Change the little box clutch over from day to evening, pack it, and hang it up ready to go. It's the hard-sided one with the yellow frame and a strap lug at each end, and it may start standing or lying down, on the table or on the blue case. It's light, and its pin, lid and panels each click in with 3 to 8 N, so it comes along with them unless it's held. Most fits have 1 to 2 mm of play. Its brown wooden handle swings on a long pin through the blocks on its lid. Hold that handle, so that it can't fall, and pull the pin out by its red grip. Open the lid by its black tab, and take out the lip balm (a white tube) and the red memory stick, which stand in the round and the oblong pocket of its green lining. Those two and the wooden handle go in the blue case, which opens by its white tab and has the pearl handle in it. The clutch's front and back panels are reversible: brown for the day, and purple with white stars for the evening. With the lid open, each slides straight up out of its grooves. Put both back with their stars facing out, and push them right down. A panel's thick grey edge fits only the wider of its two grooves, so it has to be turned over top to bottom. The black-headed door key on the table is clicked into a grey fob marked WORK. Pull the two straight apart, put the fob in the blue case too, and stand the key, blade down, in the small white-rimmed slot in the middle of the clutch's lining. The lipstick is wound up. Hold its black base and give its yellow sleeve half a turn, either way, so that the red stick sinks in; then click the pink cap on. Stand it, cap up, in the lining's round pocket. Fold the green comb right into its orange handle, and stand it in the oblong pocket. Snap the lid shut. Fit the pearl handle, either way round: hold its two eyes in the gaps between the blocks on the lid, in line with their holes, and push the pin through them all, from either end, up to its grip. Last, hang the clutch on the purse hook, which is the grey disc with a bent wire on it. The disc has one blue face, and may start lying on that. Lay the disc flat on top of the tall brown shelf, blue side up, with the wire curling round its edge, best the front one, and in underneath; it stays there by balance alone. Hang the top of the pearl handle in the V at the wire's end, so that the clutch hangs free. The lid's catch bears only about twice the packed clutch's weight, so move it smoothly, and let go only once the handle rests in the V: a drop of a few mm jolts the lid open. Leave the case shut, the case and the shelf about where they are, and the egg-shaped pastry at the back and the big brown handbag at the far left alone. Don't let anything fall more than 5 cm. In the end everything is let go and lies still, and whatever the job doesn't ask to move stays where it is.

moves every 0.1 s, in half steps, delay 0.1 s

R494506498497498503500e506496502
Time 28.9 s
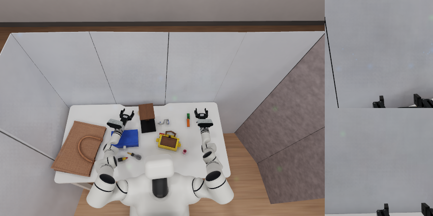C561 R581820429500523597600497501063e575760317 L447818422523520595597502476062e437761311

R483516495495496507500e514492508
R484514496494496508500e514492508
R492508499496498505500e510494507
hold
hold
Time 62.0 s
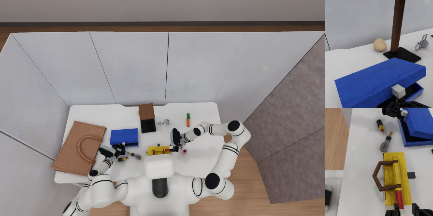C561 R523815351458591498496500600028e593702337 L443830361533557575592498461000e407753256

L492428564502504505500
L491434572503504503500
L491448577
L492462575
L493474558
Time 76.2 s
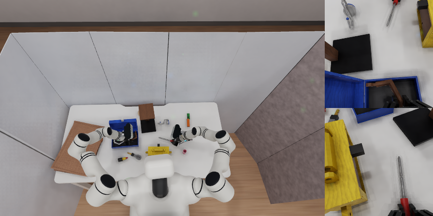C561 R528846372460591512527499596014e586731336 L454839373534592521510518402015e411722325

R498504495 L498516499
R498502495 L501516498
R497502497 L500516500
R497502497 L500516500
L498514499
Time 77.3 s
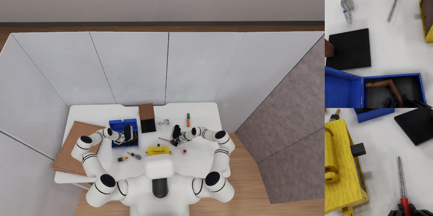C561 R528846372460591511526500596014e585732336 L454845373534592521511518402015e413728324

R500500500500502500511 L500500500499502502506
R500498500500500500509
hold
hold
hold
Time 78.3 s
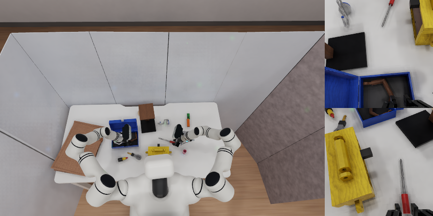C561 R530837369458590510526501597024e591725336 L452836370534592518507516402020e410720324

R521476455501486518500 L541464496497534507500
R510492446501480524500 L545470495499538508500
R506502440498482525500 L548474501499538506500
R508506436498482525500 L548476499499538506500
R500504435497482527500 L548474499499538506500
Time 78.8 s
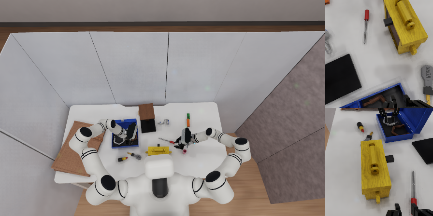C561 R531829360439579505506499600024e606729325 L460828367531595505475513404020e417713330

R498504438497482527500 L548474499500538504500
R498504460496490516500 L548474499502536505500
R499506482494500504500 L549474497504536506500
L551476498504538506500
L549480497506538507500
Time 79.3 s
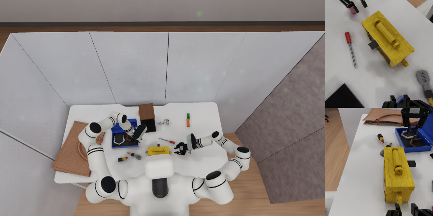C561 R531829350428570497496500600024e608738317 L471823365526597496444511418020e427710335

L549484497508536506500
L548488494508538506500e539496510
L549494493508538508510e542500509
L551496493508536506510
L552496496510536507507
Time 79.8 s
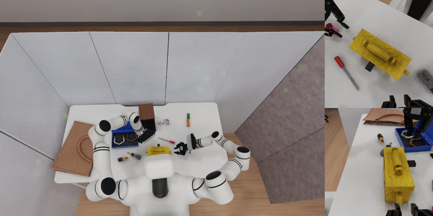C561 R531830350428570497496500600024e608738317 L482820364517598495419511442026e438708338

L552494496512536507500
L553496492513536510500
L551496493513536510500
L548496494511534509500
L541496496512528507500
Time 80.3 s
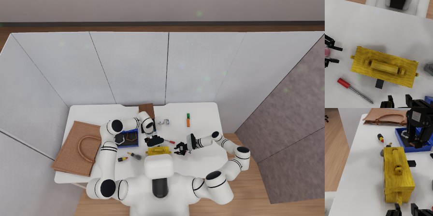C561 R531830350428570497496500600024e608738317 L493820362507600501405507471029e452706339

L534496497510522507500
L521498496506512502500
L518498499504510502500
L517498501505512504500
L522496499505512504500
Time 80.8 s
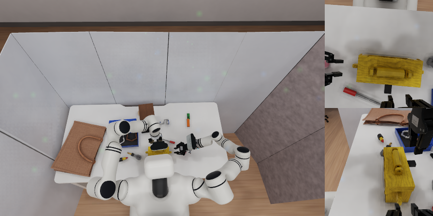C561 R531830350428570497496500600024e608738317 L499820361503600506401503486029e460704338

L520496498505512504500
L518498499505510504500
L517498501506510502500
L511498500504506502500
L506498501
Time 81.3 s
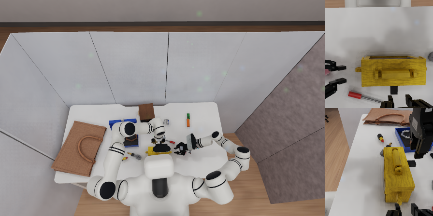C561 R531830350428570497496500600024e608738317 L502819361499599510400500496029e465704337

L504498500
L504498500
L504498500
L504498502
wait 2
Le480522507
Le462546512
L497504497e457560510
L496504498e459568504
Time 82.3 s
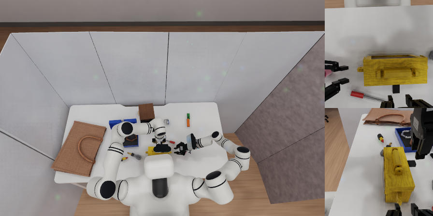C561 R531830350428570497496500600024e608738317 L504819361500599511400500498029e462708337

L492504499e461574499
L484504497497494501500
L486500503499494502500
L492496509
L497496507
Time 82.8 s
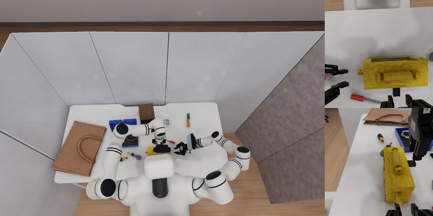C561 R531830350428570497496500600024e608738317 L503820360500600510400500498029e458717338

L499498506
L501496507
L500498504
hold
hold
